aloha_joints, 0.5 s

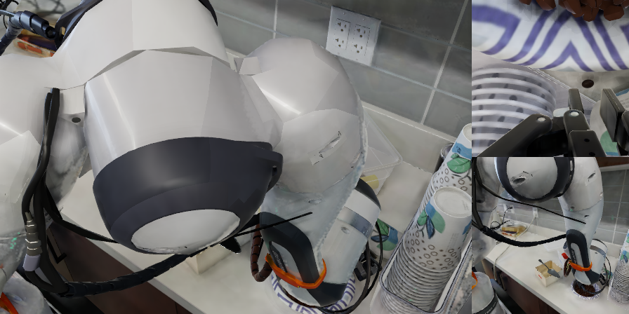R joints -64 35 30 -126 -136 156 129, 515 -294 37, 44 -42 -79, 67 74 -2, 19. Camera -32 -404 797, 56 45 -70, 63 -78 0
[-1.118, 0.608, 0.528, -2.200, -2.367, 2.727, 2.247, 0.22]

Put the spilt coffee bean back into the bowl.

[-1.119, 0.699, 0.535, -2.129, -2.404, 2.689, 2.272, 0.22]
